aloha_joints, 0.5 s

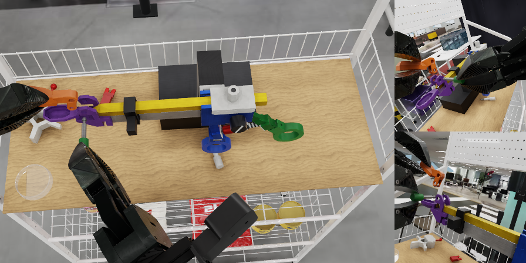R joints -28 -12 81 -104 -91 -48 -34, 475 164 231, 87 48 -13, 0 -28 -96, 11. L joints -29 69 -29 -94 -38 -46 -11, 525 214 285, 53 -76 -38, 3 47 -88, 13. Camera 239 38 774, 43 -3 -90, -8 -100 0
[-0.512, 1.197, -0.515, -1.644, -0.672, -0.803, -0.187, 0.14, -0.492, -0.213, 1.421, -1.822, -1.596, -0.843, -0.589, 0.12]

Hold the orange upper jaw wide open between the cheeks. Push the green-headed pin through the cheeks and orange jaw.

[-0.598, 1.136, -0.543, -1.596, -0.732, -0.855, -0.225, 0.00, -0.497, -0.216, 1.427, -1.822, -1.600, -0.849, -0.589, 0.00]
